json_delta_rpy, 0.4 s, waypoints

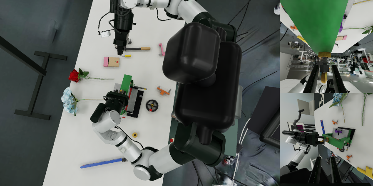R 377 -142 394, -3 79 -61, 5 -61 -79, 21. L 344 41 291, -2 -73 -69, 100 -1 -2, 32. Camera 198 234 1250, 5 -22 -97, -98 -22 0

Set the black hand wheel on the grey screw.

{"right": {"position": {"x": -0.1, "y": -0.1, "z": 0.0}, "rotation": {"roll": 0.1, "pitch": 0.0, "yaw": 0.0}}, "left": {"position": {"x": -2.2, "y": 101.3, "z": 118.7}, "rotation": {"roll": 0.1, "pitch": -0.1, "yaw": 0.1}}}
